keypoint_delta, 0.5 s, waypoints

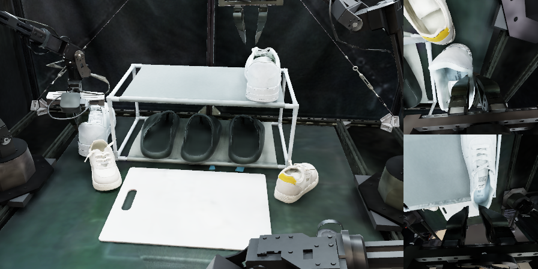R 122 248 946, 5 100 -1, 98 -5 -18, 24. L -347 521 986, -8 100 -2, -98 -8 -18, 6. Camera 582, 0 48 88, 100 -1 0

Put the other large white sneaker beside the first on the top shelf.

R500500500496500501505500499 L500433499507501501496500499
